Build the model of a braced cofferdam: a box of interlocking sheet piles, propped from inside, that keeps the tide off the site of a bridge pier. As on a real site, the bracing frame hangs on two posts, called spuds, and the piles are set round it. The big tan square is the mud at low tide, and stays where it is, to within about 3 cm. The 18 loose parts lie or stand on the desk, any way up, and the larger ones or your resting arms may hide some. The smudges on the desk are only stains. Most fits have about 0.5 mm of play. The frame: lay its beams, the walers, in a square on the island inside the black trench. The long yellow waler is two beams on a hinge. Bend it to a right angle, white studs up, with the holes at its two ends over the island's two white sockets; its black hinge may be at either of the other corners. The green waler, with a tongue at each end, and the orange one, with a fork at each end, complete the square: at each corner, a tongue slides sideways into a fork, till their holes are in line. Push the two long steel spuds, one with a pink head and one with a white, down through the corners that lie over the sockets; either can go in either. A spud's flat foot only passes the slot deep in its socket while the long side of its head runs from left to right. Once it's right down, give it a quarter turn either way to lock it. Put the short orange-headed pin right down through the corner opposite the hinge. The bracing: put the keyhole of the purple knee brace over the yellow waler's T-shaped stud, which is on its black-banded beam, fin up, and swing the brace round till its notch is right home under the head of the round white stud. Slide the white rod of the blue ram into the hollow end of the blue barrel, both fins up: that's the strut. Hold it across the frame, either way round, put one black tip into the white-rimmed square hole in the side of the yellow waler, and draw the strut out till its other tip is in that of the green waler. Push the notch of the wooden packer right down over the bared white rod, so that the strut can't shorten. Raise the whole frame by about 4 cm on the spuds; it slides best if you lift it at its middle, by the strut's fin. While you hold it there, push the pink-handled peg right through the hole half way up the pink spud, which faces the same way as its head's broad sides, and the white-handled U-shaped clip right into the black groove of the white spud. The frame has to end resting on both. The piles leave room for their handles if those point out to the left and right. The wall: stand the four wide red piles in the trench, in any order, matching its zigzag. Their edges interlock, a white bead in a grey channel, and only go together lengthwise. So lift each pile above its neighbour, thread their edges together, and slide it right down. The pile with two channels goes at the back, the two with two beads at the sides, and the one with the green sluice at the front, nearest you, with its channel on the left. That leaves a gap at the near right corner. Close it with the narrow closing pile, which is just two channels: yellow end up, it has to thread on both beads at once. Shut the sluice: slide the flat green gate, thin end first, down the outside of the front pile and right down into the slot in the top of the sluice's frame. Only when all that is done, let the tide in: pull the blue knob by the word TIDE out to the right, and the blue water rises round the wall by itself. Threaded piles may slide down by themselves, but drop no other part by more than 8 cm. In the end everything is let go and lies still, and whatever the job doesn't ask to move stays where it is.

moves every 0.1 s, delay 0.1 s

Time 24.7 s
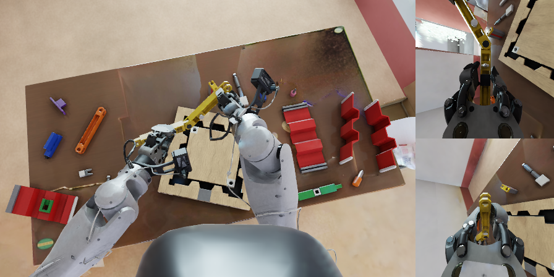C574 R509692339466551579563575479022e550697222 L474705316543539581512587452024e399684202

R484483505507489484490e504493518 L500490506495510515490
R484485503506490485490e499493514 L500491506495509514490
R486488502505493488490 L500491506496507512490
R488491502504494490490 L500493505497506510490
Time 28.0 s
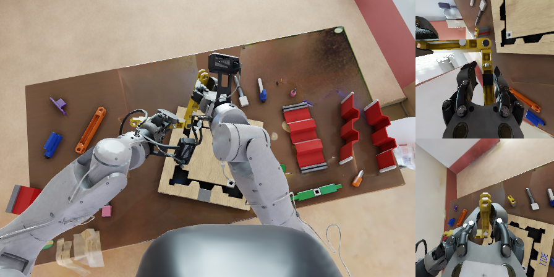C574 R496682340466551579589545509022e553692234 L474699319540568562466574442036e390669229

L477481485e471467487
L467487491e465455485
L466493495
L469500501
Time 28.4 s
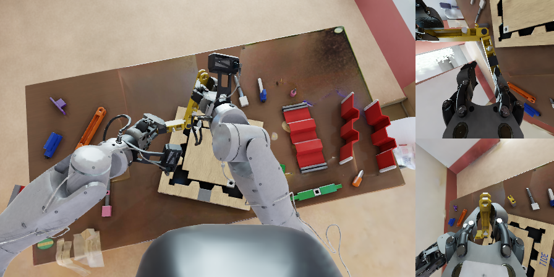C574 R496682340466551579589546509022e553692234 L465693314541567562466574442036e381658224

L467507507
L461511512e486470488
L474507508e491479493
R496499509502497499490 L474508507
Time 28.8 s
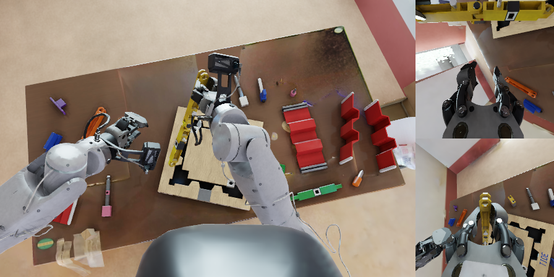C574 R496682340466551579589546509022e553692235 L453695316541567562467574442036e375647219

R491498519503494499490 L471508509
R491496526504493499490 L461512512
R495495518503496499490 L475508508
R498493522503497500490 L475509507
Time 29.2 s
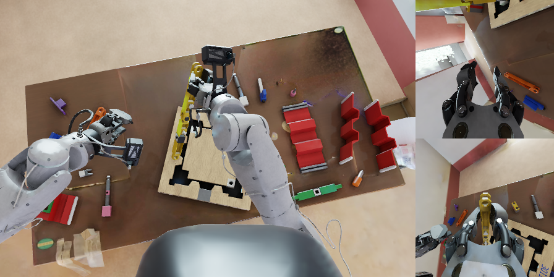C574 R492682346460548578588544518022e552690238 L443698320541567562466574442036e373641216

R497489531504494501490 L472510508
R499488538505494502490 L462513511
R501491526504497501490 L475508507
R504489523502498502490 L475508507
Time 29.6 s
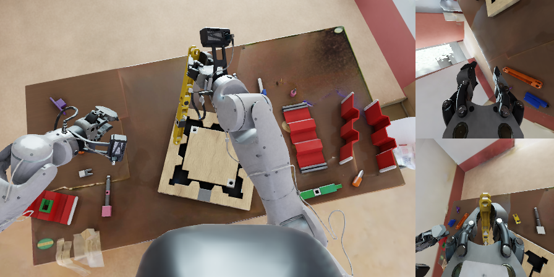C574 R490679356453544577585544527022e552685244 L433701323541567562466574442036e372639215

R505484528503497504490 L471509509
R509479535504498505490 L462512512
R506486524502499503490 L475508507
R507484522502499504490e507483516 L478507507
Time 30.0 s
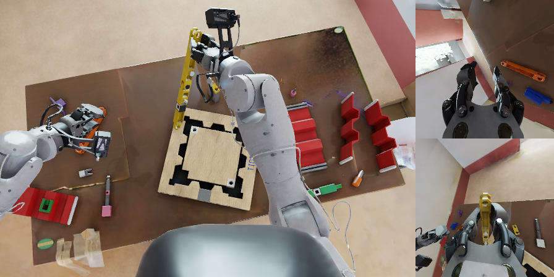C574 R492675367448539576582547532022e552679251 L422705326541567562466574442036e372638215

R508479525503498506490e508479518 L476508508
R516476531503499506490 L468510511
R512483522502500504490 L479506507
R504481521502496505490 L484504506
